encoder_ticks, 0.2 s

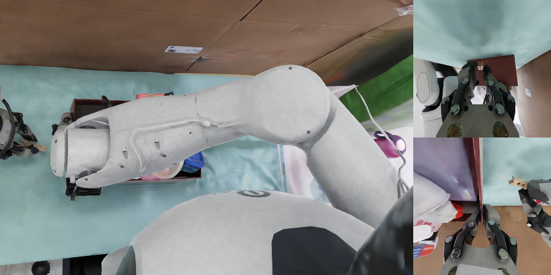R joints -6 -114 -43 -71 -71 -50 38, 300 142 98, 35 1 -94, 1 100 1, 3. L joints 30 -34 13 -82 -95 38 -21, 270 229 67, -16 -57 -81, 96 -29 1, 9. Camera 127 209 972, 15 -38 -91, -7 -92 37
1985,745,1554,1237,1246,1480,2478,3,2392,1662,2195,1119,968,2484,1807,9

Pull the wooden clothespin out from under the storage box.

1978,738,1549,1251,1242,1475,2471,0,2392,1662,2195,1119,968,2484,1807,0
